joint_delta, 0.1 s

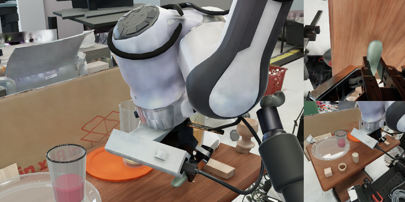R joints 11 21 -10 -136 -53 150 130, 497 -47 39, 7 -44 -89, 98 17 0, 18. Camera 72 489 434, 65 -68 -35, -72 -69 0

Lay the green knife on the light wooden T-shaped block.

R506518492506476507527482
